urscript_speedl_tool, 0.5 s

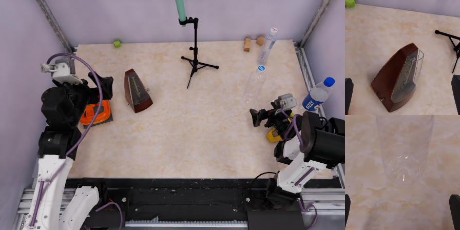R 322 867 508, -32 10 94, 95 1 32, 88. L -264 619 473, 14 11 98, 96 -27 -11, 88. Camera 952, -4 87 48, 100 4 0

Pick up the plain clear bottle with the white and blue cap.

speedl(in_tool([-0.020, 0.011, 0.103, 0.00, 0.03, 0.01]), a=5) # right
rq_move(0) # right
speedl(in_tool([0.000, 0.000, 0.000, 0.00, 0.00, 0.00]), a=5) # left
rq_move(0) # left
